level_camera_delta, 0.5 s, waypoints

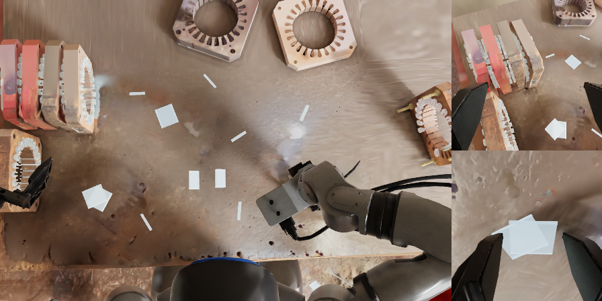R 153 851 35, 0 100 -1, -51 1 86, 49. L -262 636 72, 29 61 73, 94 -3 -35, 82. Camera 863, 2 99 12, 100 -2 0

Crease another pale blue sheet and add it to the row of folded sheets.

R500499501500501500486 L500500500
